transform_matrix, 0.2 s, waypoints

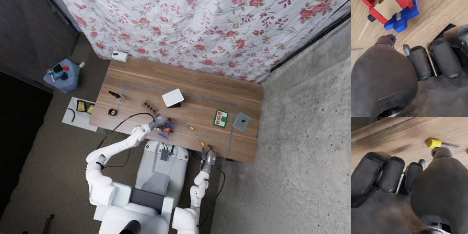R 369 -320 48, 48 36 -80, -66 75 -6, 23, tips -26 -153 233, -24 -183 232, 0 -139 141, 17 -145 132, 34 -150 121. L 472 17 122, -5 -29 -96, 99 -11 -2, 23, tips -40 152 233, -39 183 232, -8 139 139, 10 147 132, 30 150 125. Camera 310 -83 1305, 19 5 -98, 25 -97 0
right matrix: -0.581 -0.660 0.477 0.369 -0.556 0.749 0.360 -0.320 -0.595 -0.056 -0.802 0.048; gripper: 0.023; thumb: -0.026 -0.153 0.233; index: -0.024 -0.183 0.232; middle: 0.000 -0.139 0.141; ring: 0.017 -0.145 0.132; little: 0.034 -0.150 0.121
left matrix: 0.096 0.994 -0.051 0.472 0.953 -0.107 -0.285 0.017 -0.289 -0.021 -0.957 0.122; gripper: 0.023; thumb: -0.040 0.152 0.233; index: -0.039 0.183 0.232; middle: -0.008 0.139 0.139; ring: 0.010 0.147 0.132; little: 0.030 0.150 0.125

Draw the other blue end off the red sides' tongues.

right matrix: -0.584 -0.664 0.468 0.369 -0.555 0.747 0.367 -0.321 -0.593 -0.045 -0.804 0.048; gripper: 0.025; thumb: -0.026 -0.154 0.233; index: -0.023 -0.182 0.232
left matrix: 0.089 0.995 -0.051 0.472 0.955 -0.100 -0.278 0.017 -0.282 -0.024 -0.959 0.116; gripper: 0.025
